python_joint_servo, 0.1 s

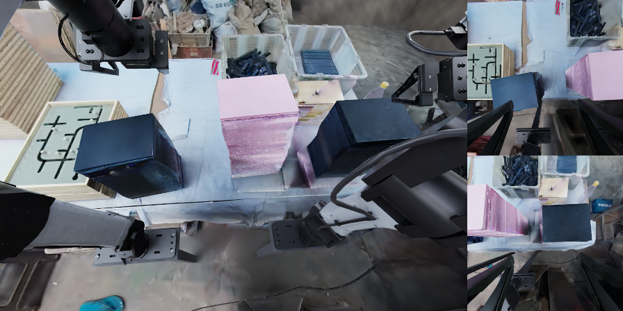R joints -57 81 104 -95 -26 -54, 198 -399 512, 52 1 -85, 1 -100 0, 97. L joints -20 84 109 -88 -9 -18, 290 154 519, 46 0 -89, 0 -100 0, 97. Camera -66 -2 765, 50 -6 -86, -7 -100 3
right.servo_j([-0.998, 1.408, 1.810, -1.662, -0.461, -0.940])
right.gripper.move(0.097)
left.servo_j([-0.352, 1.472, 1.901, -1.541, -0.161, -0.307])
left.gripper.move(0.097)

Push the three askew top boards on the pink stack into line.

right.servo_j([-0.976, 1.427, 1.803, -1.659, -0.437, -0.915])
right.gripper.move(0.098)
left.gripper.move(0.098)
